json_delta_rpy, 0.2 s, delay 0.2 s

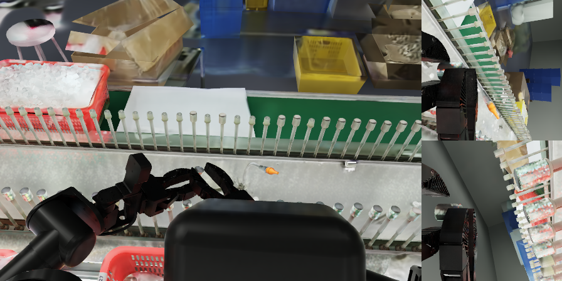R 456 85 379, 77 64 0, -60 72 34, 42. L 449 103 351, 61 -72 -34, -77 -64 0, 25. Camera -48 37 1063, 67 3 -75, 5 -100 0

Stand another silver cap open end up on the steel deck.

{"right": {"position": {"x": -0.2, "y": 0.9, "z": 0.1}, "grip": 0.15}, "left": {"position": {"x": 1.1, "y": 1.2, "z": 2.0}, "grip": 0.40}}
